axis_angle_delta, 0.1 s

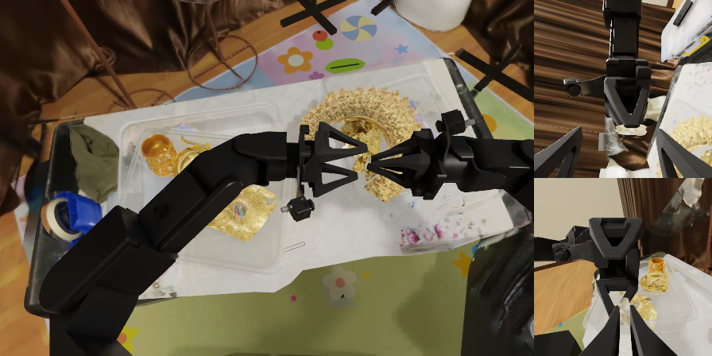R 609 -57 246, 1 100 1, 98 -1 -20, 9. L 603 -22 261, -1 -100 -6, -21 6 -98, 65. Base. Camera 351 79 735, 43 7 -90, 3 -100 -6

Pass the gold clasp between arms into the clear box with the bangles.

right position: 0.0 0.3 0.3; rotation: 0.71 0.50 -0.50 1.3; gripper: 0.0
left position: 0.1 0.0 0.0; rotation: 0.15 0.28 0.95 0.1; gripper: 6.6
base: 0.0 0.0 0.0
